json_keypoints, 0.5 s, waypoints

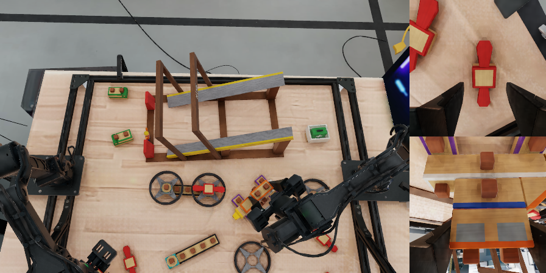R -54 -135 98, 54 46 -70, -64 77 1, 63. L -278 319 53, 0 0 -100, -80 61 0, 45. Camera -289 24 1029, 40 0 -92, 2 -100 1
{"right": {"points": [-119.0, -190.1, 182.4, -27.2, -167.1, 97.8, -80.4, -103.3, 98.2]}, "left": {"points": [-278.4, 318.9, 172.7, -303.8, 338.9, 52.6, -252.0, 299.5, 52.7]}}

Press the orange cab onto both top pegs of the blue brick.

{"right": {"points": [-122.9, -193.7, 187.6, -26.2, -175.7, 103.3, -88.8, -100.8, 104.0]}, "left": {"points": [-277.8, 319.6, 148.9, -303.5, 339.6, 28.8, -251.4, 300.3, 28.9]}}
